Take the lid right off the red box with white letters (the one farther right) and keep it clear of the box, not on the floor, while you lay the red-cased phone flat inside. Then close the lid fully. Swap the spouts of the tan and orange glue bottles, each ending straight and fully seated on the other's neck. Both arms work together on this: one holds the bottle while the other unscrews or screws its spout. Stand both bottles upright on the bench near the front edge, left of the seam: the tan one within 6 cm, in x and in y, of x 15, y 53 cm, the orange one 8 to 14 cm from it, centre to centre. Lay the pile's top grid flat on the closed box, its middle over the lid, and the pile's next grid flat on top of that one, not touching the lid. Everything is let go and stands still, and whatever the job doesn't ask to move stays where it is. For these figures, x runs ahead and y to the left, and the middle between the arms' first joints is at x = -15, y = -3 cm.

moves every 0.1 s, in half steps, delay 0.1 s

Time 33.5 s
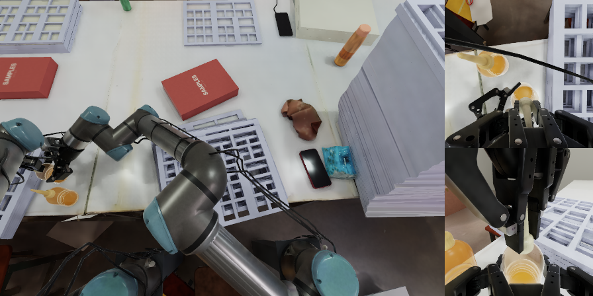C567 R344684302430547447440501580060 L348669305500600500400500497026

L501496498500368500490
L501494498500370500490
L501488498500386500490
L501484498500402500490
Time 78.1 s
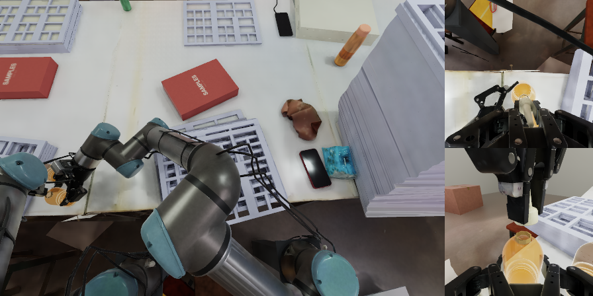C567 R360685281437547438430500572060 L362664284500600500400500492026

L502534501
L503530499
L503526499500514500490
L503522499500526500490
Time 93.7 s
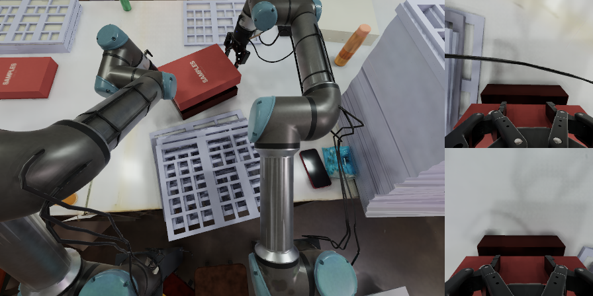C567 R513675433470594482552500415074 L448675393528595517447500585068

R495504496 L505494502
R495504496 L505494502
R495504496 L505494502
R495504496 L505494502
R495504498 L505494502
R495504498 L505494502
R495504498 L505494502
R495504498 L505494502
R498500490 L506492496
R499498482 L508490488
R503492460 L513482466
R508484440 L516478446
R512480411 L523472416
R519478387 L528472392
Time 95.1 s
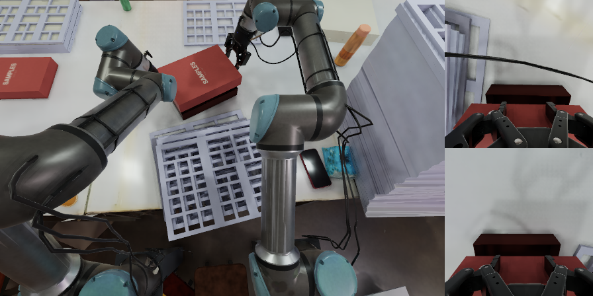C567 R514674428470594482552500415074 L449673388528595517447500585068

R524484357 L534476364
R530490333 L538482341
R532496315498500499500 L541488323498500499500
R536500301 L543492311
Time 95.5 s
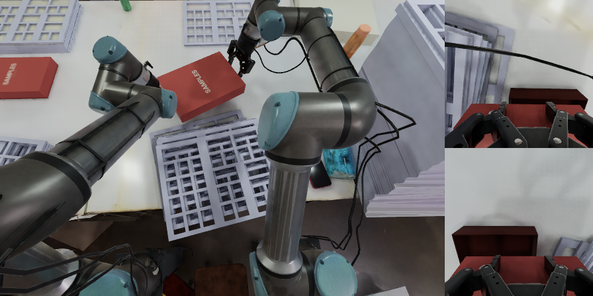C567 R518671412470594482552500415074 L452671371528595517447500585068

R535502294 L544494302
R537504290496500500500 L546496299
R538506288 L547496297
R538506288 L547496297
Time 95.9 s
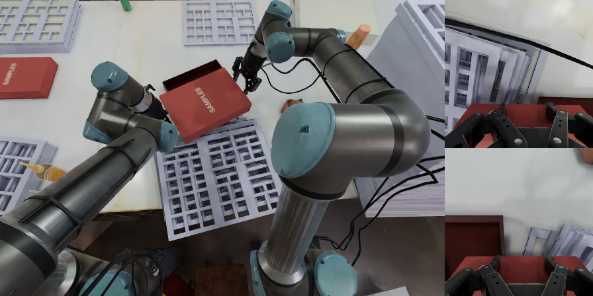C567 R523671388470594481552499415074 L457670347527595516447501585068

R536506288 L545496296
R536506288 L544498298499502497500
R536506288 L544498298
R536506288496500500500 L544498298
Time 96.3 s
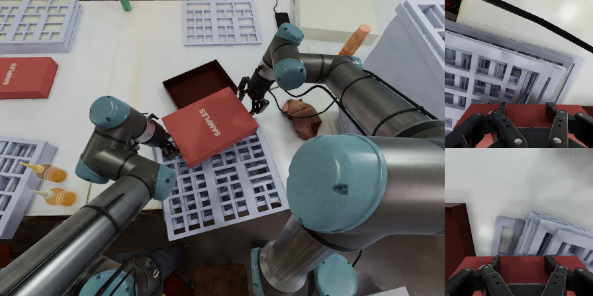C567 R528671363471594481552499415074 L463670322528595515447502585068

R532512310 L541504319
R527518330 L536510340
R516530378 L525522388
R509538418 L517532429
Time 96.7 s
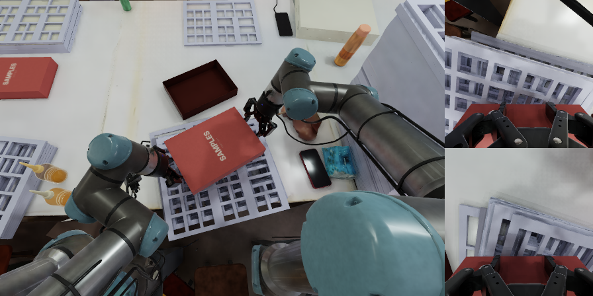C567 R532672342471594480552498415074 L467671301528595515448502585068

R503538451 L511532461
R499534473 L508528482
R497526483 L508518493
R496518489 L505510498
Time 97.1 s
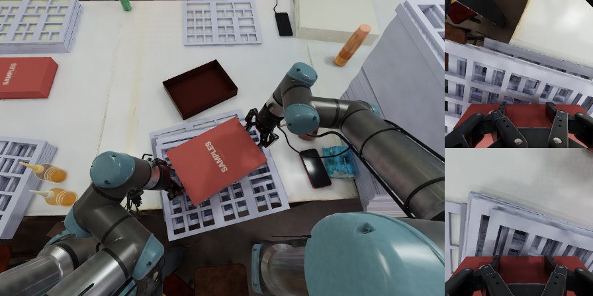C567 R533675337471594480552498415074 L468675296528595515448502585068

R495512491 L504504500
R494510493 L505500502
R494508493 L505498502
R494506493 L505498502
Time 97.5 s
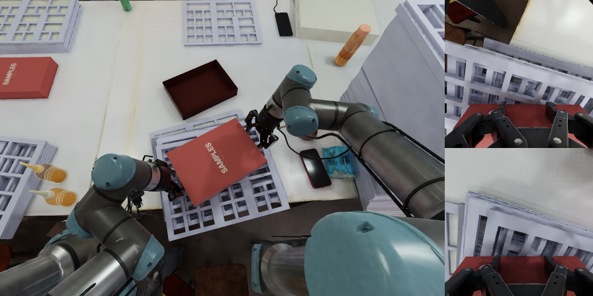C567 R533676336471594480552498415074 L468676296528595515448502585068

R494506493 L505496502
R494506493 L505496502
R494506493 L505496502
R494506493 L505496502
R494506493 L505496502
R494506493 L505496502
R494506493 L505496502
R494506493 L505496502
R498506495 L502496501
R502506496 L501496498
R510504502 L494494495
R518502508 L488492492
R542486524 L484480491
R566472539 L481468489
R593468536502486496500 L483450490
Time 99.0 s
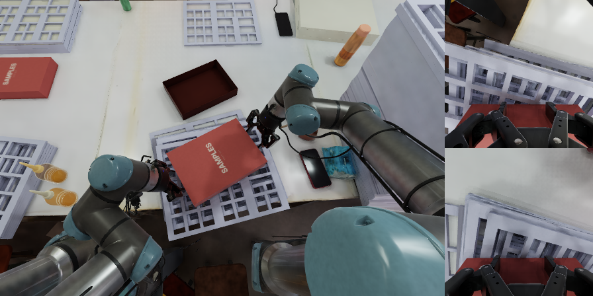C567 R536675338470593479552498415074 L467674295528595515448502585068

R612468529505472494500 L487432494
R631482507509448489500 L489422495
R643494486514428484500 L491416496503498499500
R651504468519412482505 L491426496
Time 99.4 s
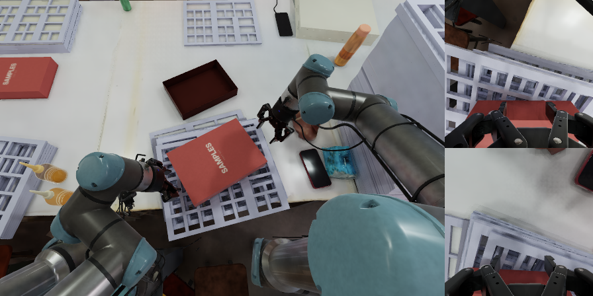C567 R548672341475594478561498421074 L465667294528595515448502585068

R653508458524402482505 L493438497
R657514451526396486508 L495458498
R658514449528394487508 L498474499
R656516448528394491507 L498486499
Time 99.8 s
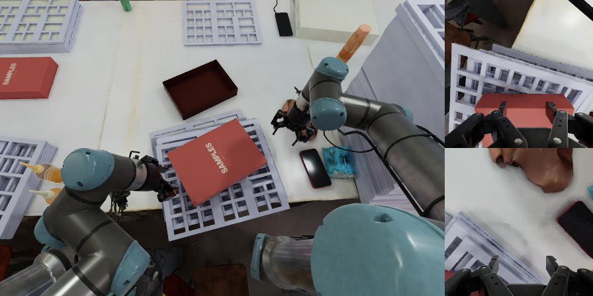C567 R569673336491598482589500455079 L464659294529594516447502585068

R656516448530394492506 L500492500
R651520448528398495506 L500496500
R646524450528400497506
R625542458522422499500
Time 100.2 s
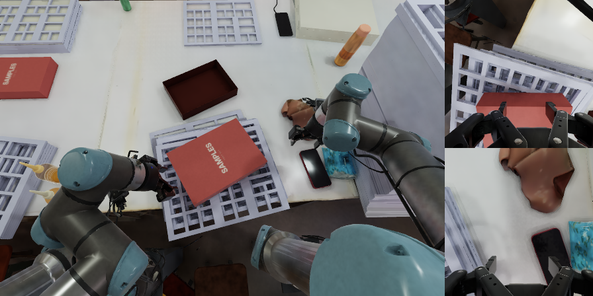C567 R588675330499600493600500498085 L464659293529594516447502585068

R604558466515442500500
R574562477511464501500
R551560486506480501500
R529546489502490501500
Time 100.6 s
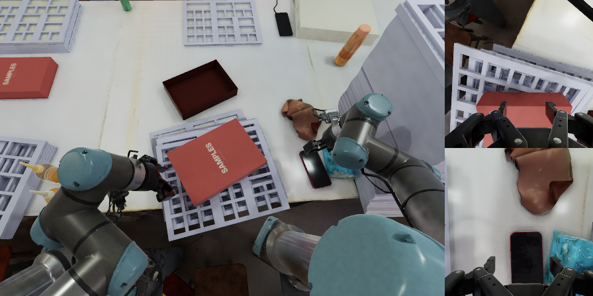C567 R600681327501600500598499521088 L464659294529594516447501585068

R516530494
R506518496
R503512497
R501508498
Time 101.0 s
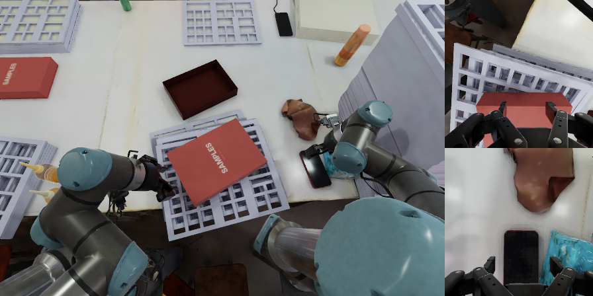C567 R602684326501600500597499523088 L464659294529594516447501585068

R501506498
R499504497
hold
hold
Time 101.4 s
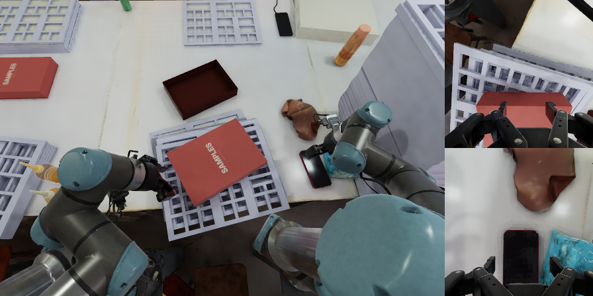C567 R602684326500600500597500523088 L464658294529594516447501585068

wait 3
R498514499
R497530497
R497552497
R497570497
R497574497
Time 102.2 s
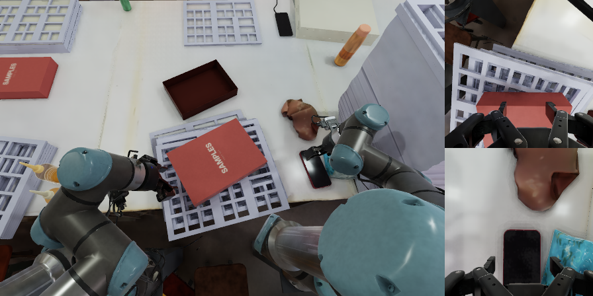C567 R601689325500600500597500523088 L464658294529594516447501585068

R499572497
R498562499
R500552500
R500542500
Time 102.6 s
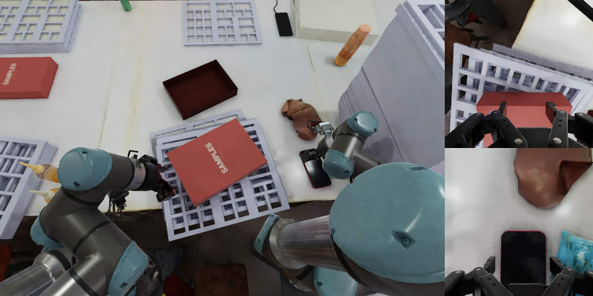C567 R601697325500600500597500523088 L464658294529594516447501585068

R500534500
R500524500
R500516500
R500508500
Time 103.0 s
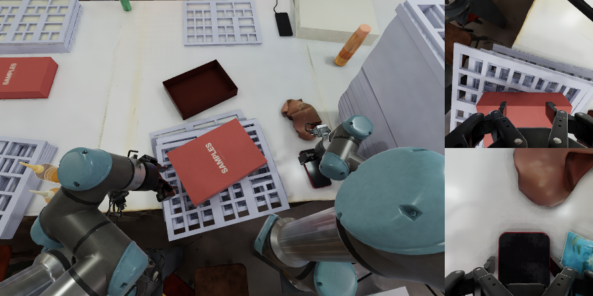C567 R601701325500600500597500523088 L464658294529594516447501585068

R500504500
R500502500500500500460
R500502500500500500460
R500500500500500500460
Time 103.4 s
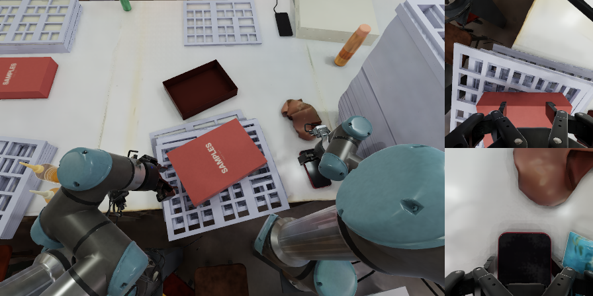C567 R601701325500600500597500523088 L464659294529594516447501585068

hold
R500500500500500500460
R500500500500500500460
R500500500500500500460
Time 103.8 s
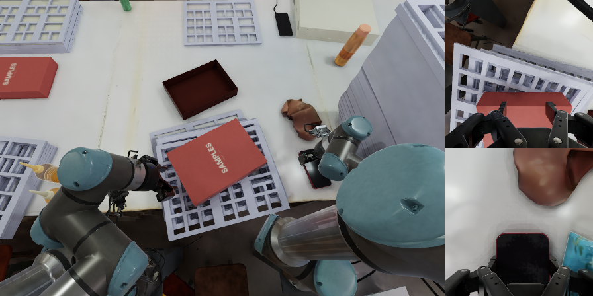C567 R601701325500600500597500523080 L464659294529594516447501585068

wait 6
R500494500
R500488500
R497474501
R495458502
R488442508
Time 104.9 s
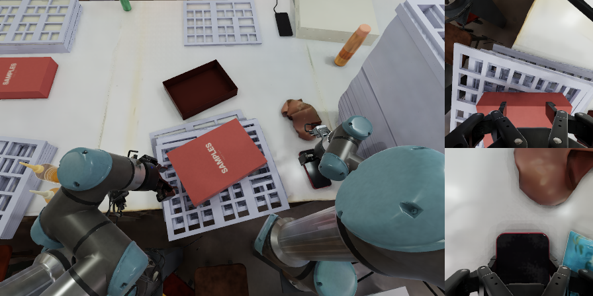C567 R601700325500600499597500523080 L464659294529594516447501585068

R482430510
R482432510
R482440510
R488458508
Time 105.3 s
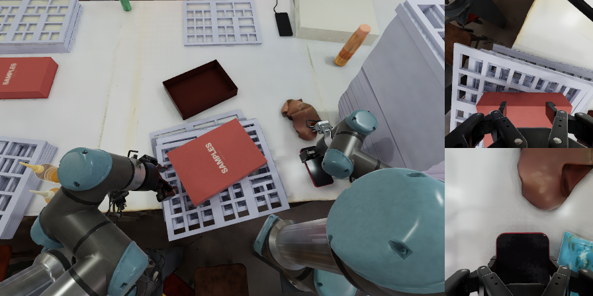C567 R599692326500600499597500523080 L464659294529594516447501585068

R493472506
R497484503
R498490504
R499494502
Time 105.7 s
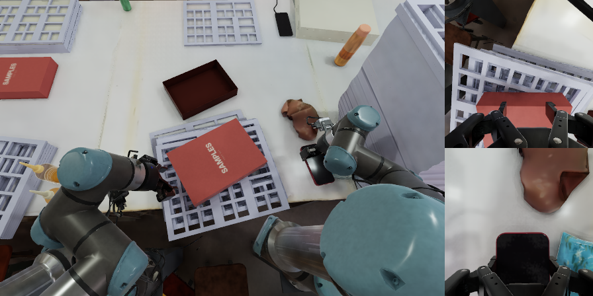C567 R598690326500600499597500523080 L464659294529594516447501585068

R501496503
R501496503
hold
hold
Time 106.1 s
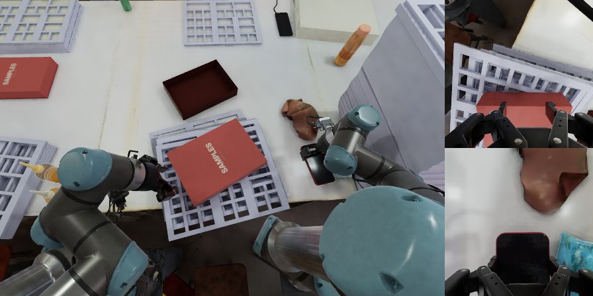C567 R598689326500600500597500523080 L464659294529594516447501585068

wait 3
R493496506
R487490509
R466470526
R449454540
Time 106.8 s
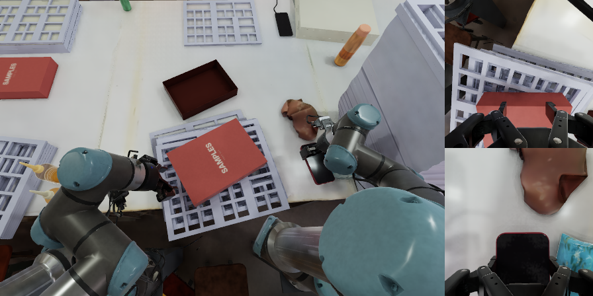C567 R597688327500600500597500523080 L464659294529594516447501585068

R426436561
R410424577
R393428599500506500490
R383436616500510500490
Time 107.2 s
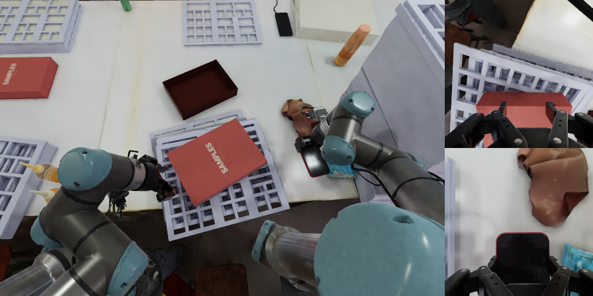C567 R588680335500600500597500523080 L464659294529594516447501585068

R372456635500514500490
R365472650500518500490
R360486662500522500490
R357494668500524500490
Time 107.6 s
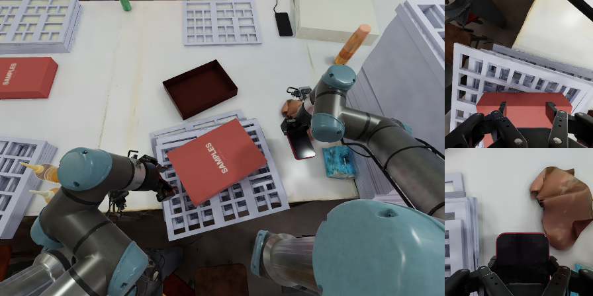C567 R573675352500600500599500517080 L464659294529594516447501585068

R355500671500526500490
R355502673500526500490
R350506669499532502490
R347510665499536502490
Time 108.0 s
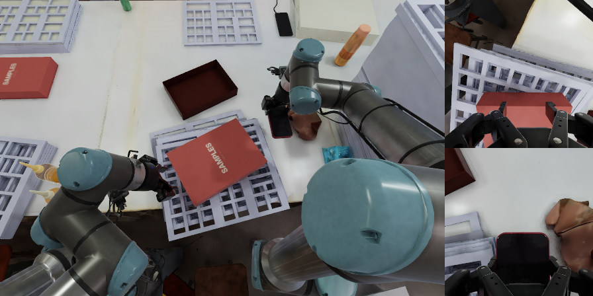C567 R556674373500600500600500506080 L464659294529594516447501585068

R339516655499548502490
R330522644499556502490
R322528630499570502490
R313534619499582502490
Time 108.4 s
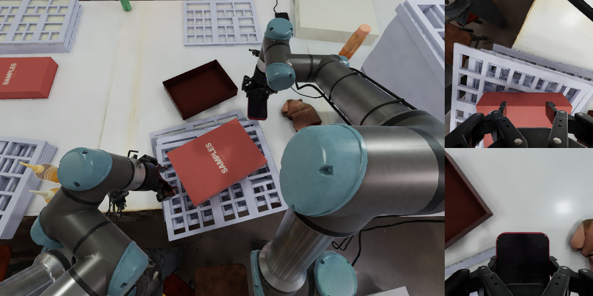C567 R537675392500600500599500485080 L464659294529594516447501585068

R307540610499592502490
R301544603497600501490
R305544595497600501490
R310544589499598502490
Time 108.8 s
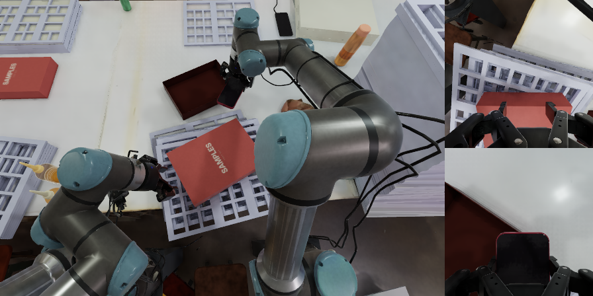C567 R514680405499600500586501449080 L464659294529594516447501585068

R333540577499588502490
R353536567499578502490
R387528549499560502490
R415522536500544500490
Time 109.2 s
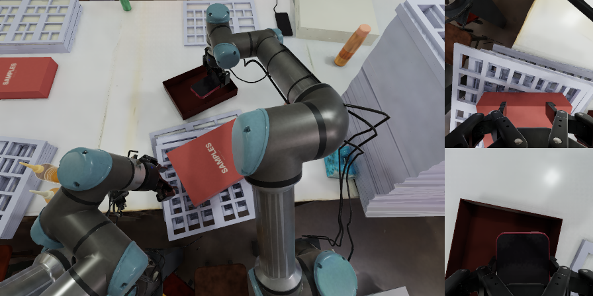C567 R494684415499600500562501422080 L464659294529594516447501585068

R446516522500528500490
R468512512500516500490
R484508506500508500490
R494506504
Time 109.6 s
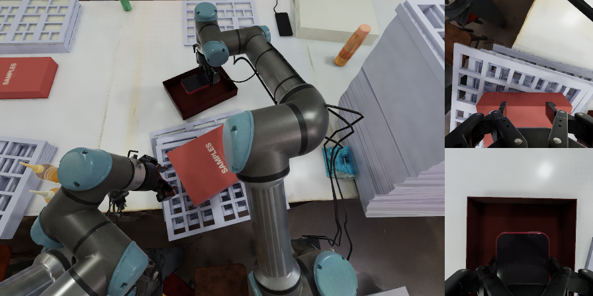C567 R488685417498600501553502415080 L464659294529594516447501585068

R497506501
R500506500
R500506500
R500504500
